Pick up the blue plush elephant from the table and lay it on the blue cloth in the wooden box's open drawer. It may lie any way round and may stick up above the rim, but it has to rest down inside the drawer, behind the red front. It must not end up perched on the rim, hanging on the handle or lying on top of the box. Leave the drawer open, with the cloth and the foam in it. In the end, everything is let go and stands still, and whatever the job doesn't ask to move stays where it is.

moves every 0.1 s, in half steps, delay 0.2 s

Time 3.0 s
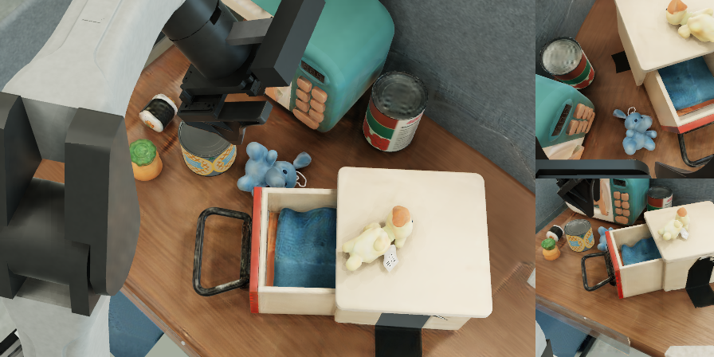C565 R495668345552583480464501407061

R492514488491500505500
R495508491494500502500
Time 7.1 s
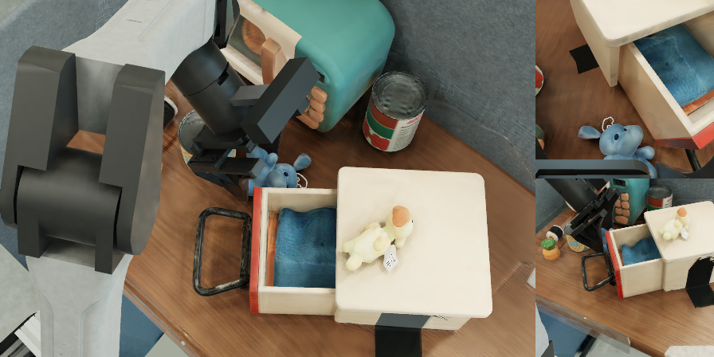C565 R497690338553575460447492415061

R505494495500500500490
R503494497500500500490
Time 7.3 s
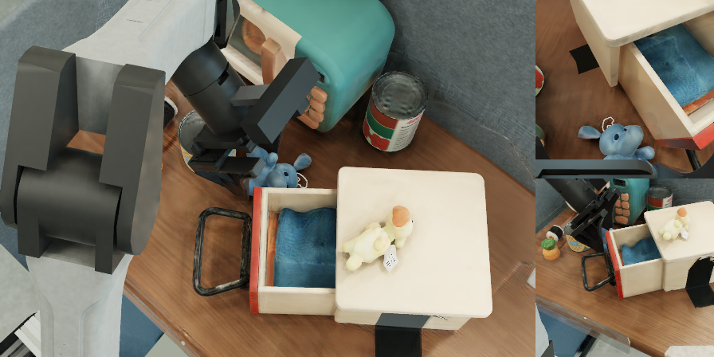C565 R497690338553575460447492415055

R503494497501498502495
R499494498501498502490
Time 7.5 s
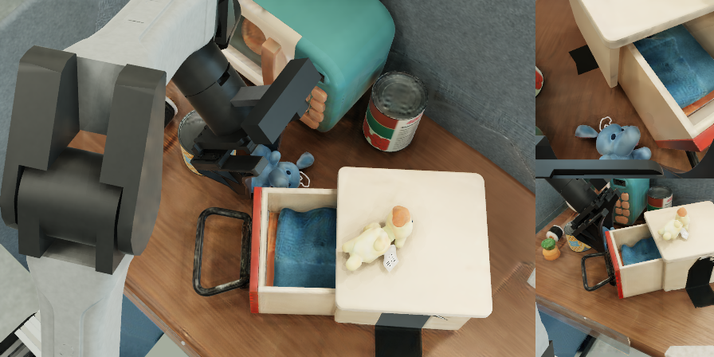C565 R498690338553575460447492416049

R499494498501498502495
R499494498501500502490
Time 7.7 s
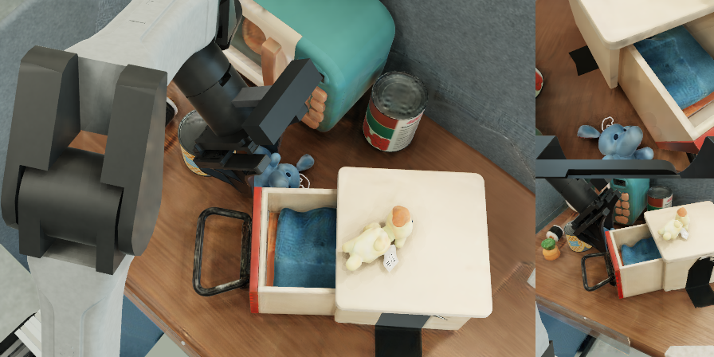C565 R498690337553575460447492416045

R499494496501500502490
R498494499501500502495
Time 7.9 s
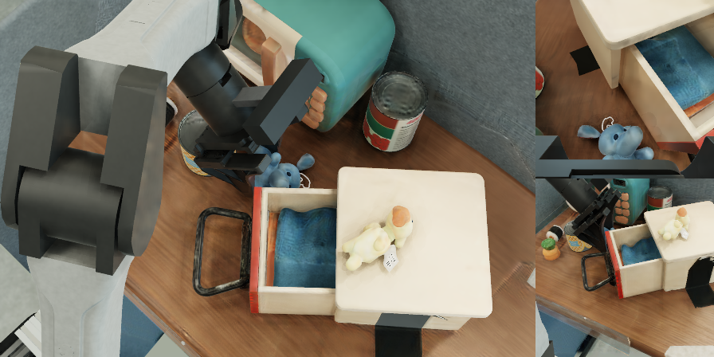C565 R498690338553575460447493415044

R498494499500500500490
R497496503502500499495
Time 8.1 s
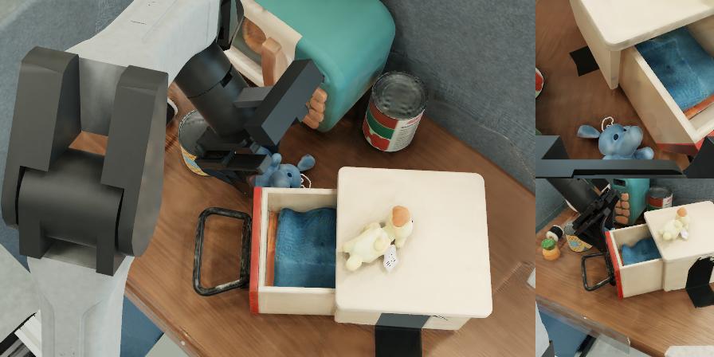C565 R498690337553575460447492415042

R495496504502500499495
R493468506503494503495
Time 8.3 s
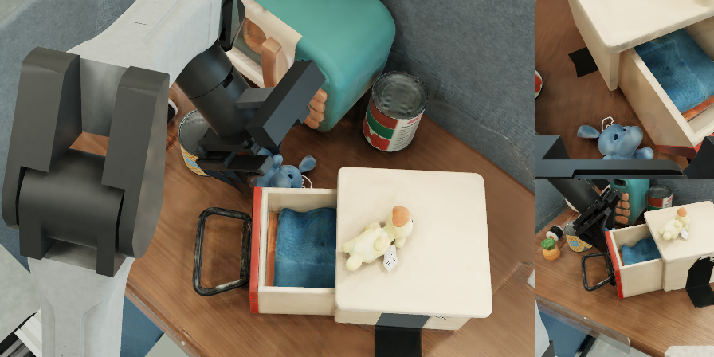C565 R499690337553575460447492415042

R494440508506488507505
R491402507508478512500
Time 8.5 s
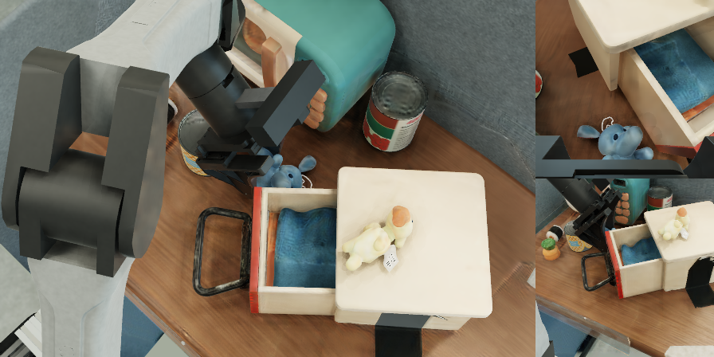C565 R499690337553575460447492415042

R490374503509470518500
R496368487510464522500
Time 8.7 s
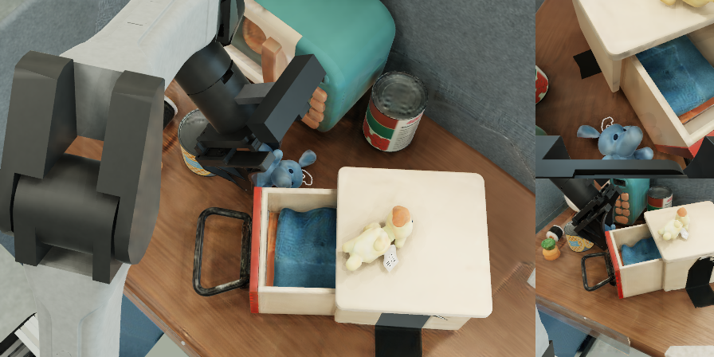C565 R498686337553576463450493414042

R500374471511458526500
R505408445505460526500
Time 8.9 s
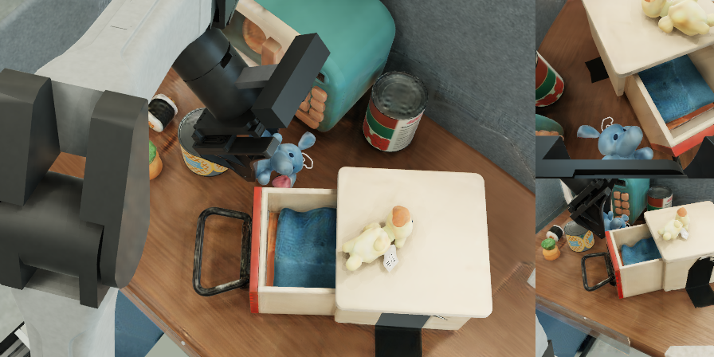C565 R498676338553579470457496410042

R505442430501462525500
R502474427496466524500
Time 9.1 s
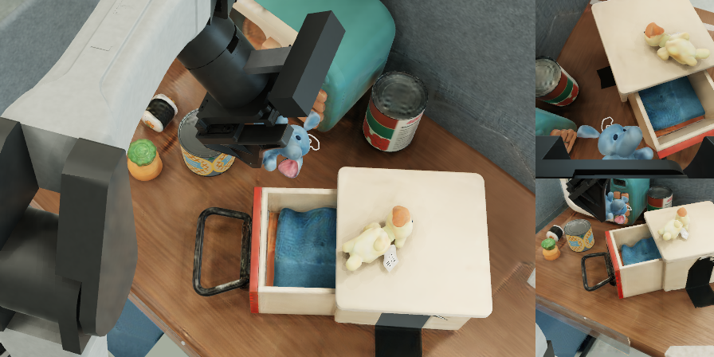C565 R499667336553582478462499407042

R505498438498468521500
R508506454502472516500
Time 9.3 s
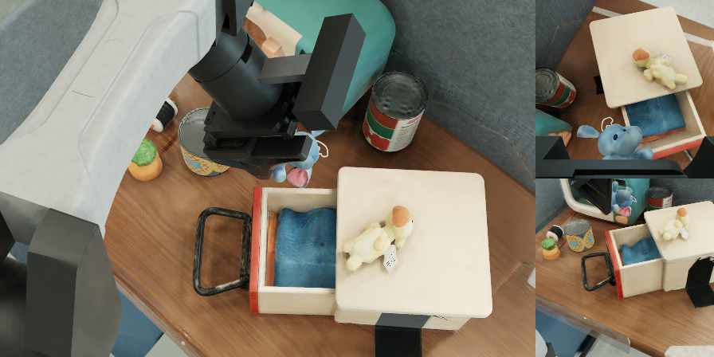C565 R501658327550585483471498404042

R509510464506476513500
R510508476507478510500
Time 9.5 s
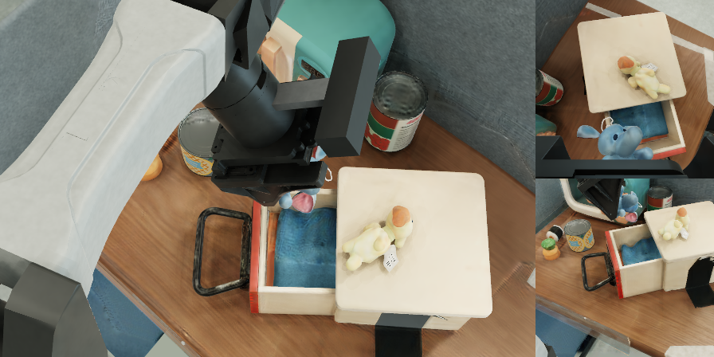C565 R502657320546587485477495403042

R508508491509482508500
R508510498508486506500
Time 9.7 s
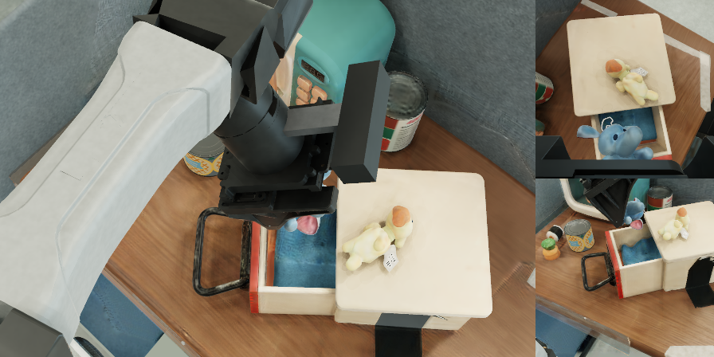C565 R503657315544589487481495402042

R504510501508488506500
R504510499505490505500
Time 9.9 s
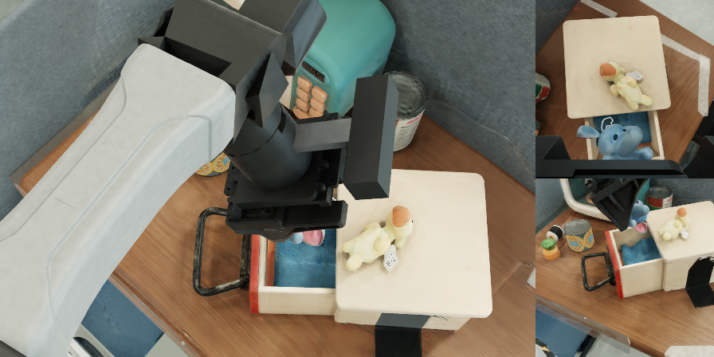C565 R504657313544589489484496401042

R506508498505492505500
R506508500505492505500
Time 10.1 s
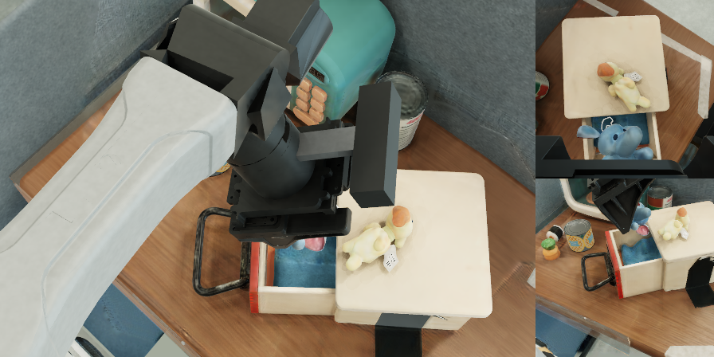C565 R504658312543590490486496401042

R506508500505492505500
R506508498505492505500
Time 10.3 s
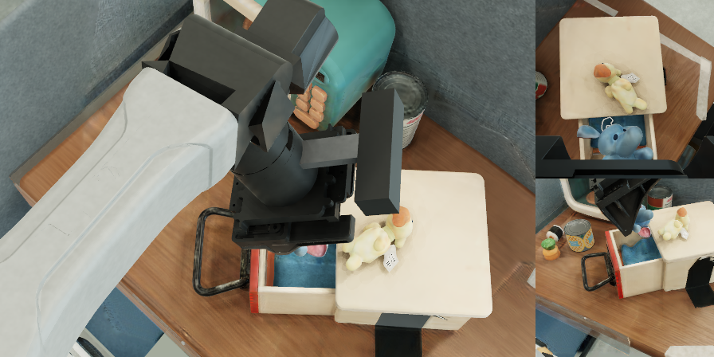C565 R504658310542590492488497401042

R504508505505494503500
R501506510505496503500
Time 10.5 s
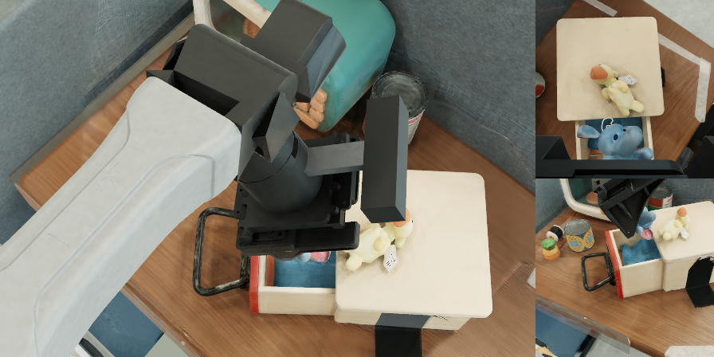C565 R505658309542590492489497401042

R500506515505496503500
R500508515
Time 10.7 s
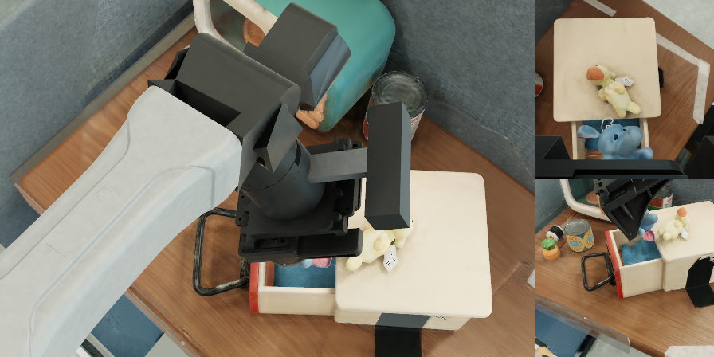C565 R505658308542591493490497401042

R500506515
R500506515
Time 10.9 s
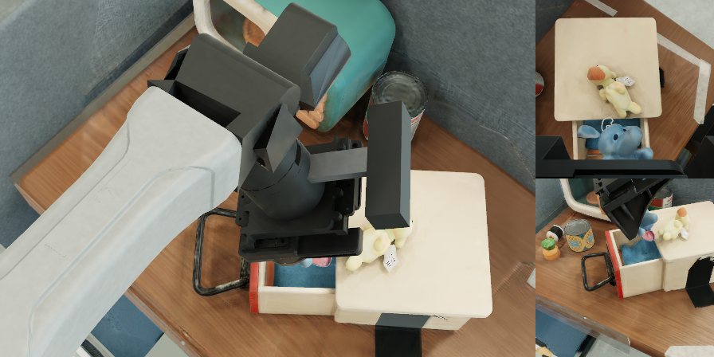C565 R505658308542591493490497401042

R501506512
R500506508
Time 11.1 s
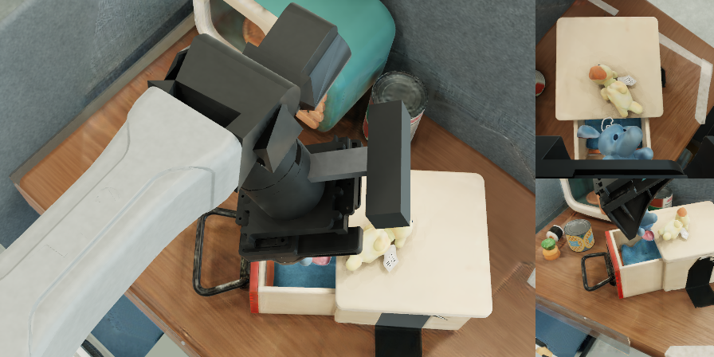C565 R505658308541591494491498400042

R499506504
R501506502
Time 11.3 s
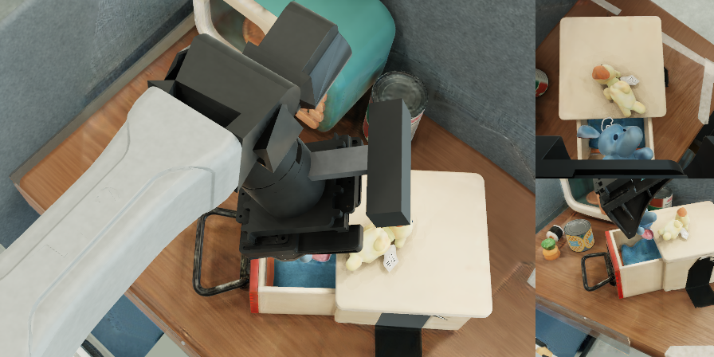C565 R505658309541591496491499400042

R500506500
R500504500
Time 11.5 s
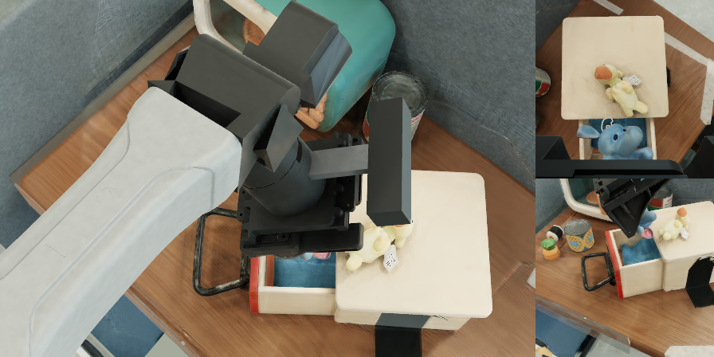C565 R505658310541591496491500400042

R500504500
R500504500
R499504498
hold
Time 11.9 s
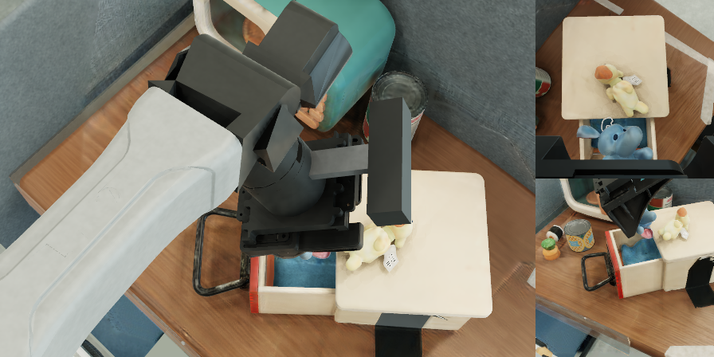C565 R505659310541591496491500400042

hold
hold
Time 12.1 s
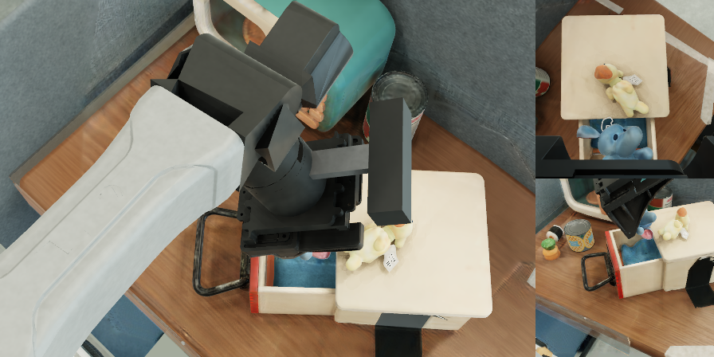C565 R505659310541591496491500400042

R495516504499498502500
R488530510499496502500
R490548509
R497552511
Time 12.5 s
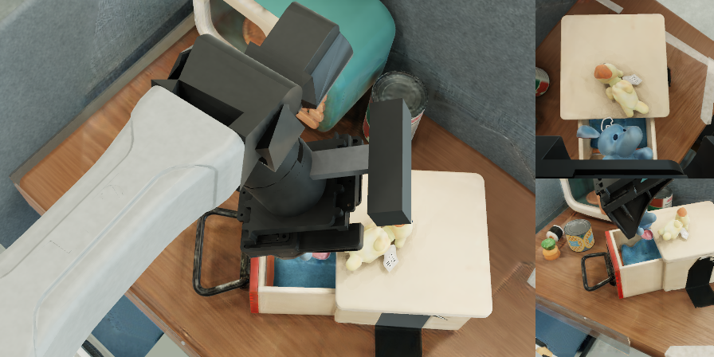C565 R505660310540591495491499400042

R502544514
R507534517508498498500
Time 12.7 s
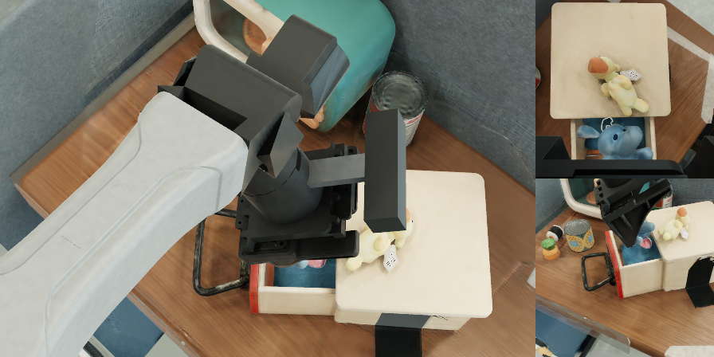C565 R504664309539592494492496400042

R507528517508498498500
R506522515508498498500
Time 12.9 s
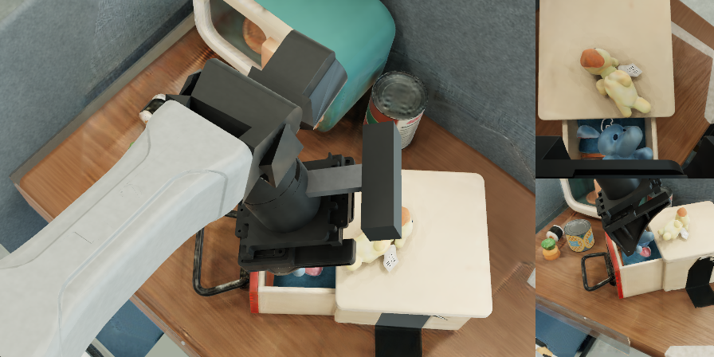C565 R504668308538592493492495400042

R506520515505498496500
R504514513
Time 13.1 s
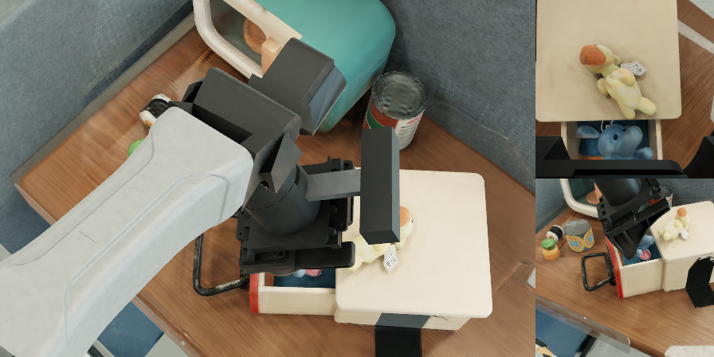C565 R504671309538592494492497400042

R505514511
R504514507
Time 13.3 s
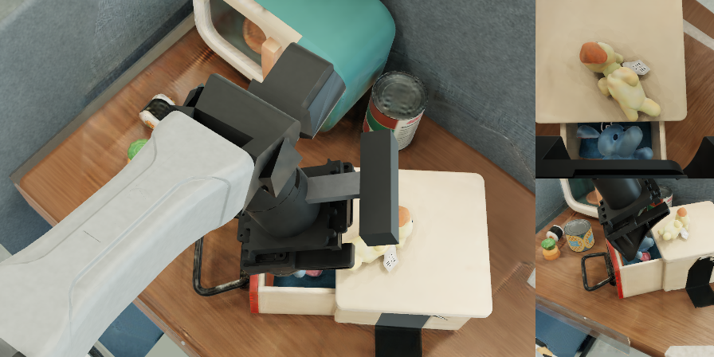C565 R504672309539592495492497400042

R504516507
R504514505
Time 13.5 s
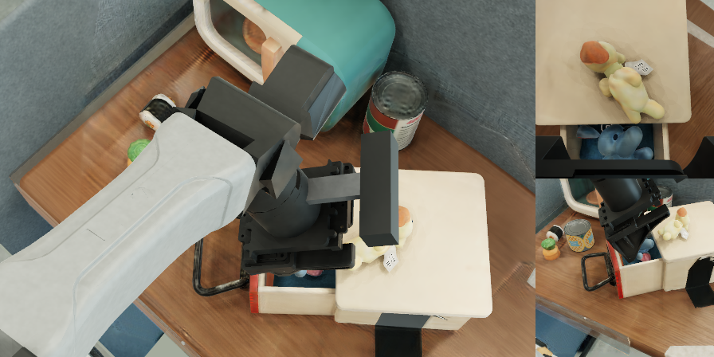C565 R504673310539592495492498400042

R504508507
R504502505
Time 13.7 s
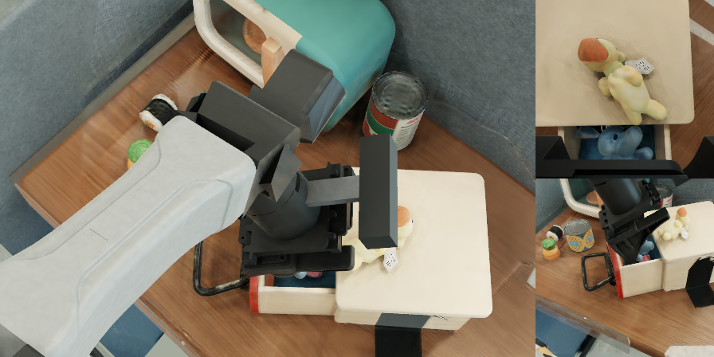C565 R504674310539592495492498400042

R502500506
R501500504
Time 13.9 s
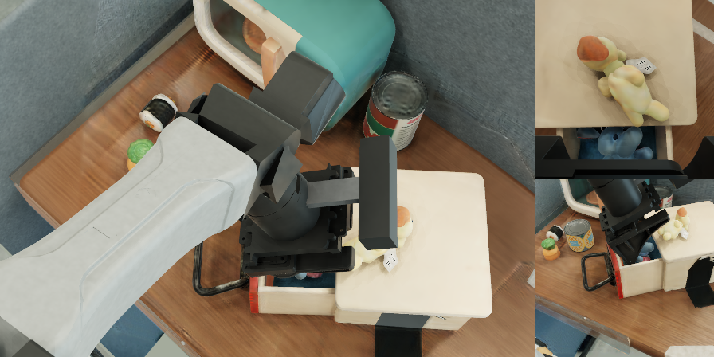C565 R504675310539592495493498400042

R501500504
hold
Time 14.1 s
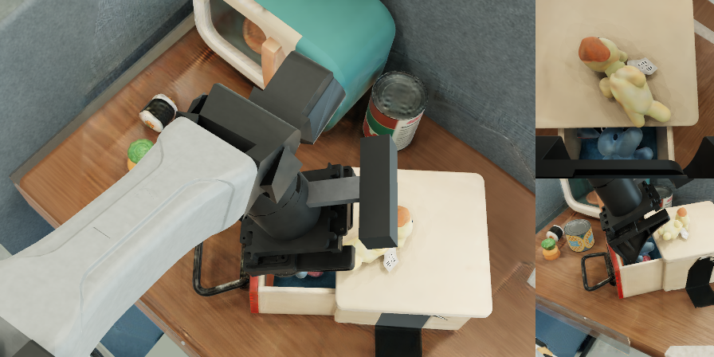C565 R505675310539592496493498400042

hold
hold
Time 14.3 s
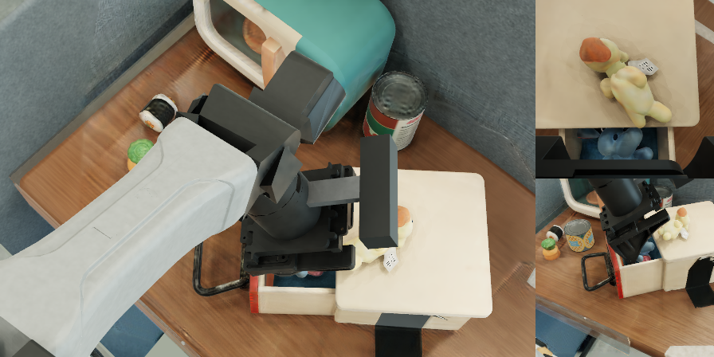C565 R505675311540592496493499400042

hold
hold
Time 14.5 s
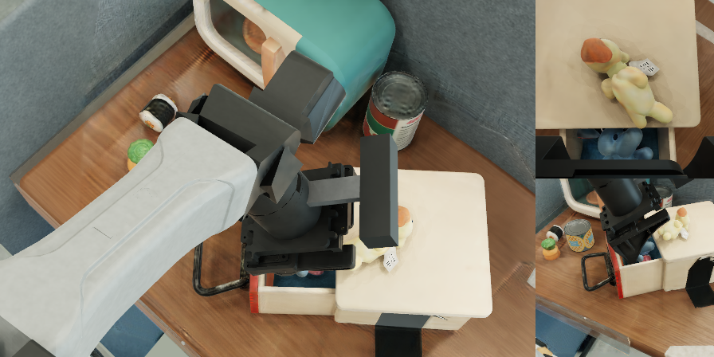C565 R505675311540592496493499400042

R500500500500500500518
R500500500500500500518
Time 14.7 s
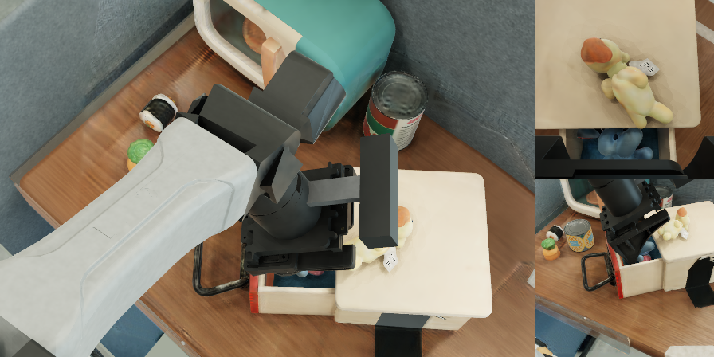C565 R505675311540592496493499400042

R500500500500500500512
hold
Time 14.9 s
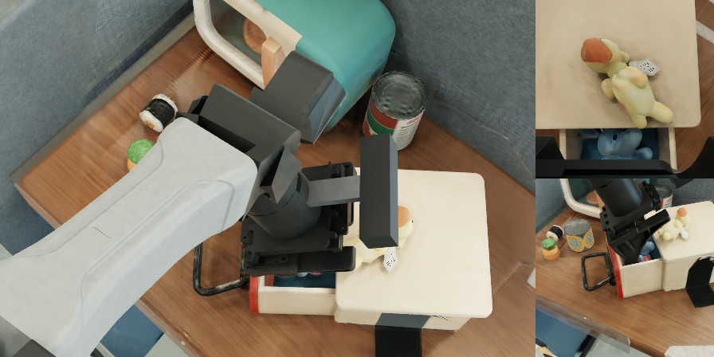C565 R505675311540592496493499400047

hold
hold
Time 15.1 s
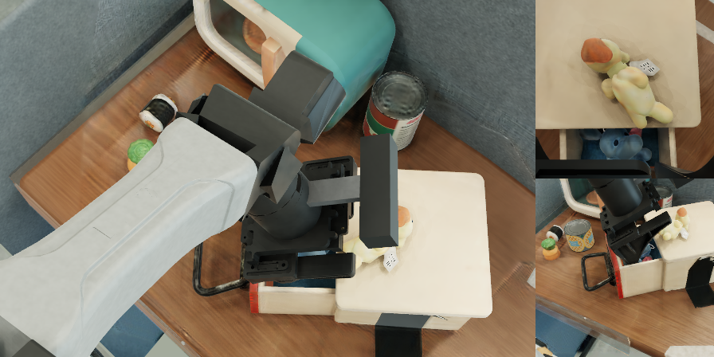C565 R505675311540592496493499400060

hold
hold
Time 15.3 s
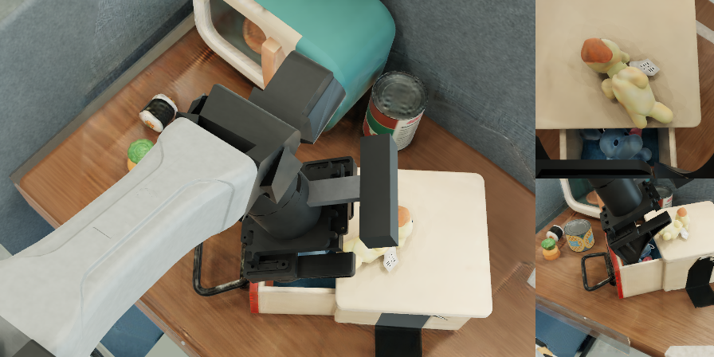C565 R505675311540592496493499400059

R498476501
R496452499
R489412499
R486376502
R479364500500500500515
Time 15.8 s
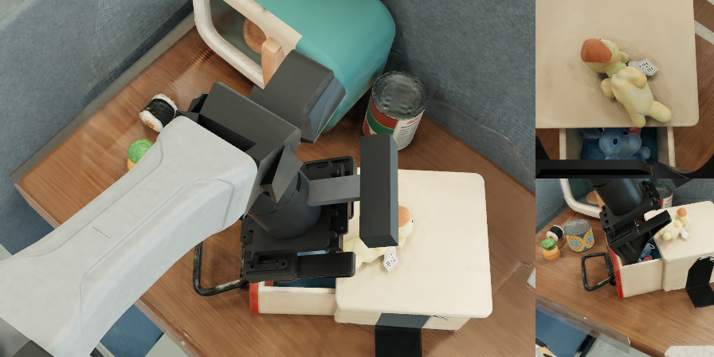C565 R505674311539592496493498400059

R468372488499502502515
R466414476495504504508
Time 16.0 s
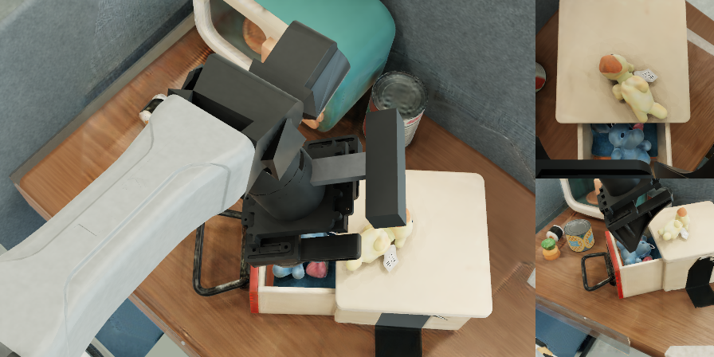C565 R505665313541591498494500400063

R470452469493504504500
R477476469493506504500
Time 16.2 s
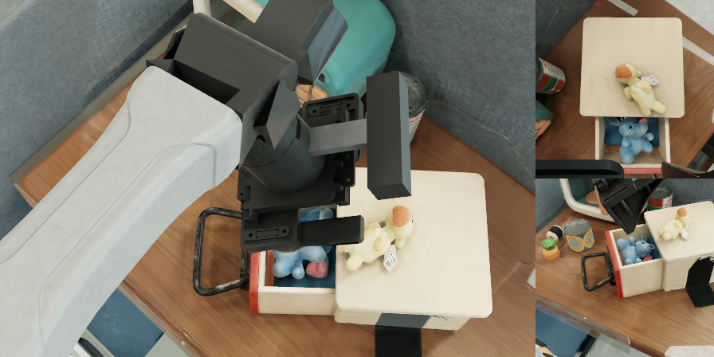C565 R505656315542591500495502400075

R485478477497506503500
R489478484
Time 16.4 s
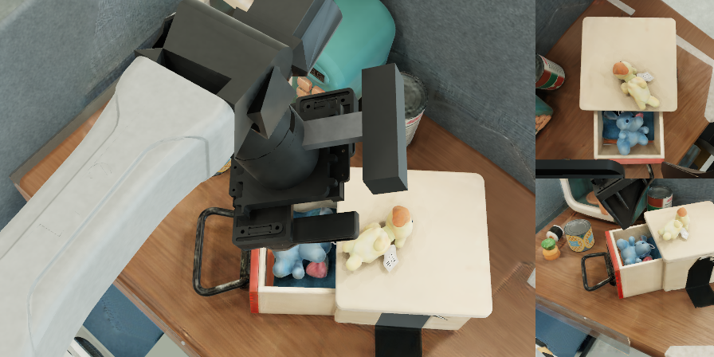C565 R503654314540591499495501400075

R490476488
R494476493
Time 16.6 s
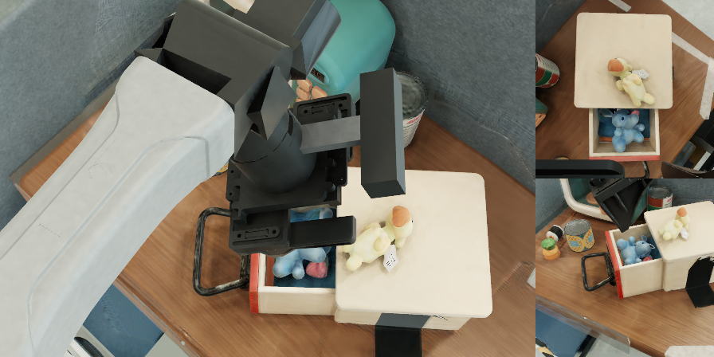C565 R502654312539592496495498400075

R497478497
R500488500
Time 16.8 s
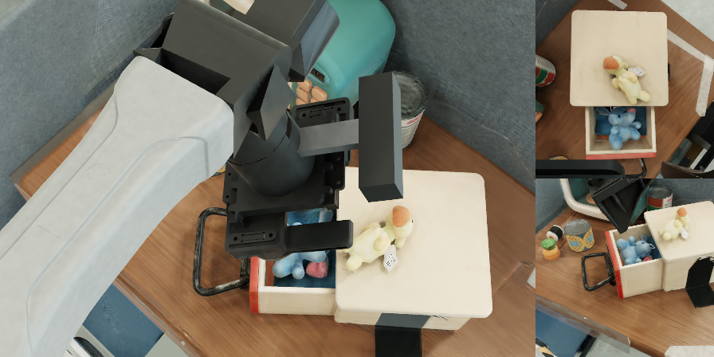C565 R502654311538592495494497400075

hold
hold
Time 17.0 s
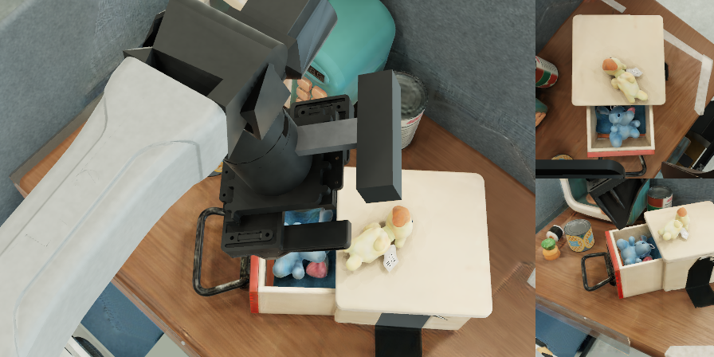C565 R501651311539592496493499400075

hold
hold
